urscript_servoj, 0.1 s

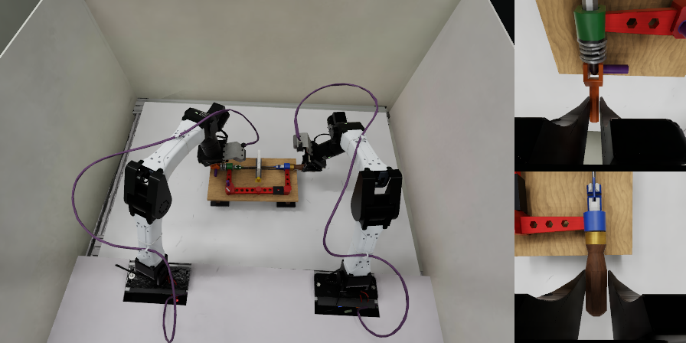R joints 6 119 96 -63 -45 -83, 393 -169 99, -2 71 -70, 100 2 -1, 26. L joints -23 117 107 -75 3 66, 376 176 123, 3 -8 -100, -100 -3 -3, 10. Camera -108 -23 984, 47 2 -88, 5 -100 0
servoj([0.1053, 2.0721, 1.6723, -1.1083, -0.7796, -1.4526]) # right
rq_move(178) # right
servoj([-0.4006, 2.0371, 1.8600, -1.3140, 0.0439, 1.1440]) # left
rq_move(224) # left

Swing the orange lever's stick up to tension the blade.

servoj([0.1057, 2.0721, 1.6723, -1.1084, -0.7797, -1.4547]) # right
rq_move(214) # right
servoj([-0.4366, 2.1216, 1.9608, -1.4220, -0.0710, 1.1001]) # left
rq_move(255) # left
